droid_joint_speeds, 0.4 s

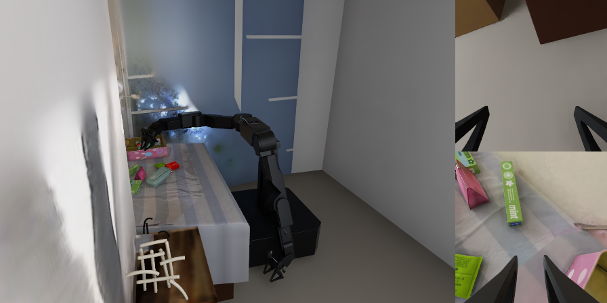R joints -88 35 87 -49 -81 32 39, 797 -222 116, 57 49 -67, 71 -69 10, 29. L joints -8 -19 7 1 -4 0 59, 156 455 -492, 79 20 -58, 0 -95 -32, 99. Torso joints 253. Base. Camera 713 1635 796, -24 -90 -37, -97 26 0

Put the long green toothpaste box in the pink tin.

[0.00, 0.00, 0.00, 0.00, 0.00, 0.00, 0.00, 0.70, 0.00, 0.00, 0.00, 0.00, 0.00, 0.00, 0.00, 0.01, 0.000, 0.007, 0.048, 0.006]
